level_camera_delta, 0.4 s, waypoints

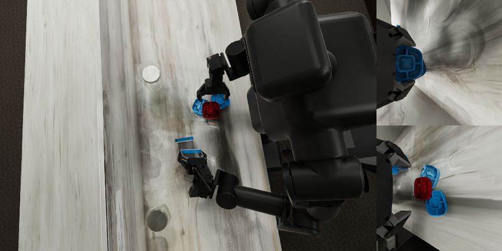R 119 938 298, 3 91 -42, 100 0 6, 107. L 11 961 59, -27 71 65, -95 -32 -4, 90. Camera 1024, 0 98 19, 100 0 0

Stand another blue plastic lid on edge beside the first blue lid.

R500500500 L487502510496492480489
